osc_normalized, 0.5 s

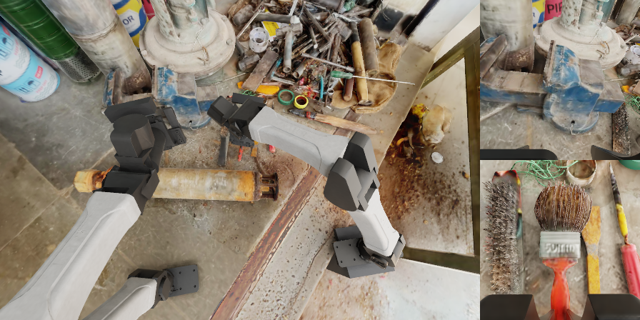R 398 17 35, 46 -16 -87, -34 -94 -1, 12. L 404 238 168, 90 0 -43, 5 -99 10, 74. Camera 98 70 663, 35 -5 -94, -14 -99 0

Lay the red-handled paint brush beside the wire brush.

[0.001, 0.001, -0.087, -0.027, 0.025, 0.001, 1.00, 0.000, 0.000, 0.000, 0.000, 0.000, 0.000, -0.99]
